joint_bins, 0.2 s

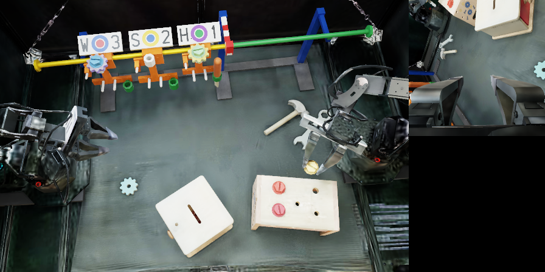R joints -23 -40 54 58 72 -98, -91 -235 216, -68 45 -58, -54 -84 -3, 29. L joints -4 -62 53 0 47 62, -10 243 251, -7 -78 -62, -43 58 -69, 38. Camera -309 23 1003, 37 -1 -93, -6 -100 -2

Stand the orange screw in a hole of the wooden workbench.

128 117 138 144 131 126 0 128 128 128 128 128 128 155
